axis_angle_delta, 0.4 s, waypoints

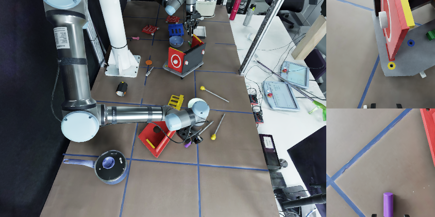R 537 -684 88, -2 -2 -100, -72 69 0, 41. L 545 247 184, 12 -21 -97, -94 -35 -4, 30. Camera 404 -1125 1024, -3 57 -82, 100 7 1

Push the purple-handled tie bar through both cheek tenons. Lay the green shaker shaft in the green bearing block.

right position: 0.0 0.0 0.0; gripper: 4.0
left position: 0.6 3.0 -2.2; rotation: 0.88 0.45 0.11 5.6; gripper: 3.0
